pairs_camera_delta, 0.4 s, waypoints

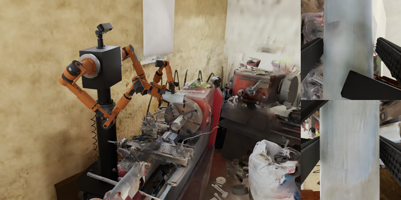R 130 -19 1840, 68 32 66, -24 95 -22, 66. L 162 -20 1816, 10 78 -62, -23 -59 -78, 72. Camera 725, 0 -94 -34

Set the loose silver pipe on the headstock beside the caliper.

R: position x=+0 y=+0 z=+0 grip=-41 | L: position x=+2 y=+11 z=-8 rotation rx=+0.1 ry=-0.1 rz=+0.0 grip=+1
